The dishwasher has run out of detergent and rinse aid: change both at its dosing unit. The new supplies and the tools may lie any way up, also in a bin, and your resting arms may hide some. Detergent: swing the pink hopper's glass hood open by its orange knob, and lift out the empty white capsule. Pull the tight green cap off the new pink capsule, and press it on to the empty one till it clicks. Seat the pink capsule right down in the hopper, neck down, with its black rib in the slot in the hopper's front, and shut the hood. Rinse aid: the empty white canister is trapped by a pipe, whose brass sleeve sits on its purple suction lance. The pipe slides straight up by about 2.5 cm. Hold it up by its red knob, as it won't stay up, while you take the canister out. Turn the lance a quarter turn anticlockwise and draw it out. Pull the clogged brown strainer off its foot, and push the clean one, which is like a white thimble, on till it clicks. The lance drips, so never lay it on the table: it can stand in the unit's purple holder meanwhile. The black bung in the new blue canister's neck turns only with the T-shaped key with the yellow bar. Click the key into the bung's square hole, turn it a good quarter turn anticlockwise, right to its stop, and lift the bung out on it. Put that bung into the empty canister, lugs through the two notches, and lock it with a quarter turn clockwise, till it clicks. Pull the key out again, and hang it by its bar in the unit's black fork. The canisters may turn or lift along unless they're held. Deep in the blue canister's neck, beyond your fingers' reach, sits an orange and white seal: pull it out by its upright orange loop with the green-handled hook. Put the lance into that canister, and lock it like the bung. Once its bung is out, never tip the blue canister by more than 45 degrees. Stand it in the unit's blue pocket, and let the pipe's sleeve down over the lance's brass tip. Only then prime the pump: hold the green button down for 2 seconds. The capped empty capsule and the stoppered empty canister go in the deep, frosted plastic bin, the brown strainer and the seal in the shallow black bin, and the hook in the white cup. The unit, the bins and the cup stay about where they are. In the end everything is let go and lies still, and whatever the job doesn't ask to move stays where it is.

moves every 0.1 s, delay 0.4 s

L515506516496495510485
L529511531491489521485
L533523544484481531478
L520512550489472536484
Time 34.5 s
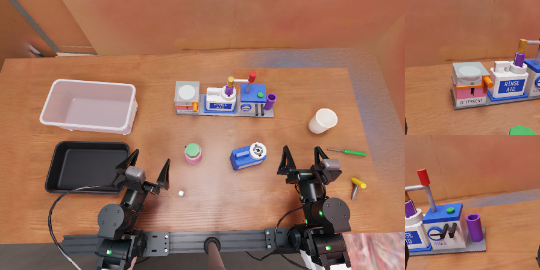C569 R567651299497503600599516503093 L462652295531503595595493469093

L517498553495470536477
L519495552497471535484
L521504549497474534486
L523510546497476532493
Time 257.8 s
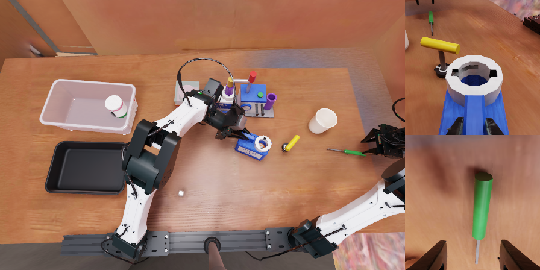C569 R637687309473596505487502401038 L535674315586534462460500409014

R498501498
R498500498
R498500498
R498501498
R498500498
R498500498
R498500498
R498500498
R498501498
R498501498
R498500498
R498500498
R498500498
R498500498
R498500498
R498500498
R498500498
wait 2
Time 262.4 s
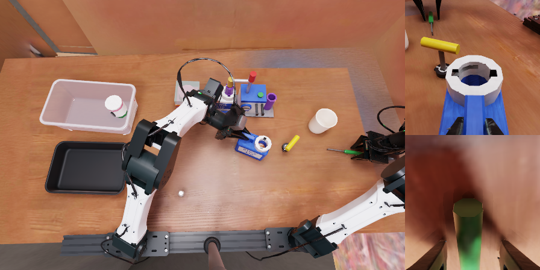C569 R634699307473596504484500401038 L535674315586534462459500409014

R501503501500499500488
R501503500499499501488
R503483501501499499490
R505463504503499497490
R498456503506496494490
R492453503509494490490
R472452502515486484490
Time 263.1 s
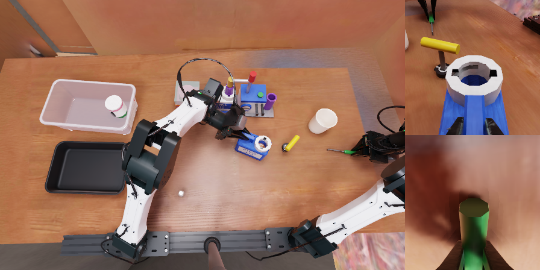C569 R634699307472596504484500401013 L535674315586534462459500409014

R458455502519479479490
R447454501520475476490
R446454500521474475490
R447453498521474474490
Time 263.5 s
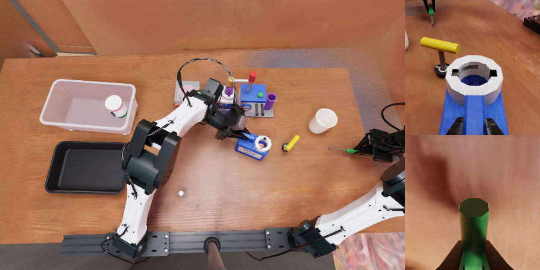C569 R631691307476597507486503401013 L535674315586534462459500409014

R448453497521474474490
R449453497521474474490
R450453498521474473490
R451456498521475473490
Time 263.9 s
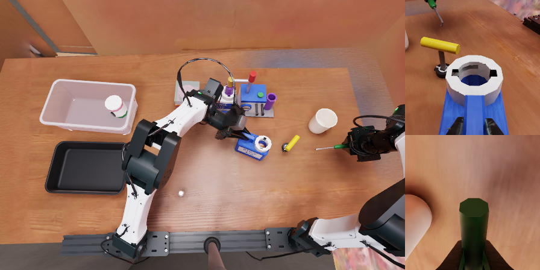C569 R614678309497596526515526405013 L535674315586534462459500409014

R451457497522476472490
R453460496522477472490
R455462496522478472490
R457465496522480471490
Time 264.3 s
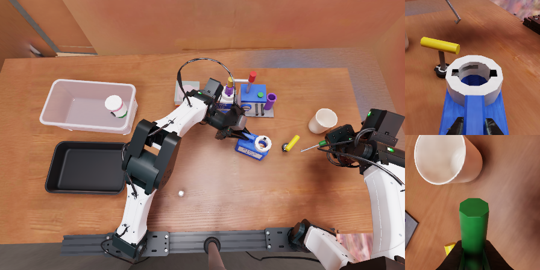C569 R594663309510585551551540424013 L535674315586534462459500409014

R458468496522481470490
R459472496522482470490
R461475496522483470490
R466483496521485470490
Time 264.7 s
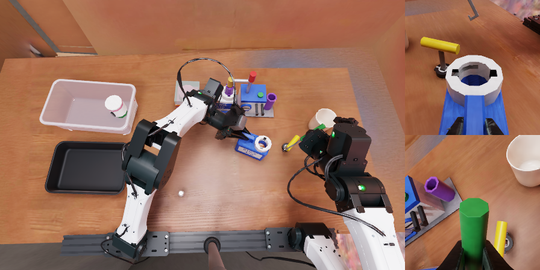C569 R573650310509565576581539457013 L535674315586534462459500409014

R470489496520486471490
R486505496513492477490
R499517497507497484490
R505514497503500490490
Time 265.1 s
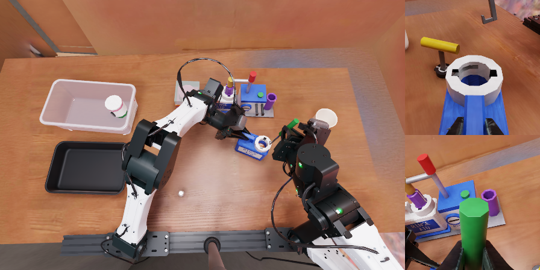C569 R553641310499540592597524491013 L535674315586534462459500409014

R504505498501501494490
R503496498502501497490
R503495499502501498490
R503495499
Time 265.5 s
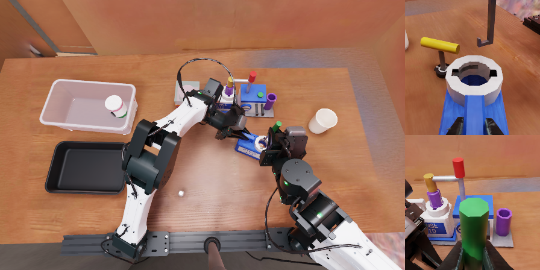C569 R546643310495527596600505504013 L535674315586534462459500409014

R502495499
R502495499
R502495499
R502495499
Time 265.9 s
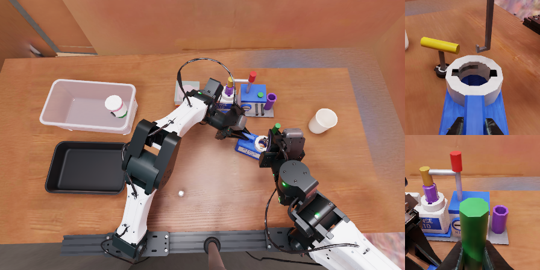C569 R546645310496528596600502503013 L535674315586534462459500409014

R502495499
R502495499
R502496499
R502496499
R501497499
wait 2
